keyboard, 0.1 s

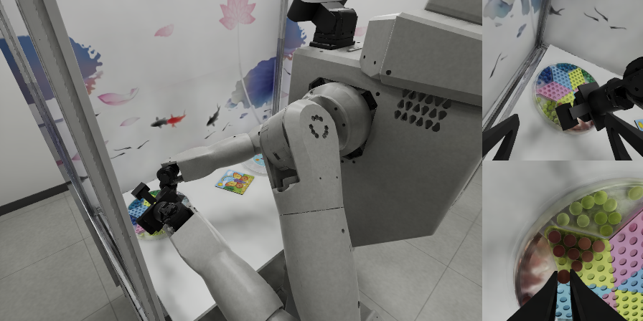R -288 779 747, -12 99 -6, -98 -11 18, 13. L -284 600 609, -60 46 65, 56 -34 76, 89. Camera 830, 0 56 83, 100 0 0

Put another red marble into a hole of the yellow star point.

R> d1 f3 s1 x3
